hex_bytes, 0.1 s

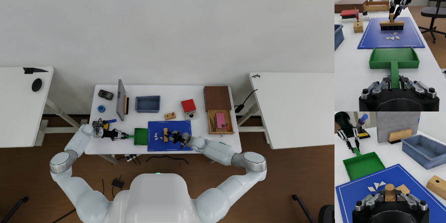R 10 1308 395, -72 58 39, 48 0 88, 21. L -282 1352 387, 84 54 2, 3 0 -100, 18. Camera 1375, 1 91 40, 100 -2 0

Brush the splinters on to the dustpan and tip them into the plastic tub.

7F9804800800800800FFF8068027FB800800800FFF
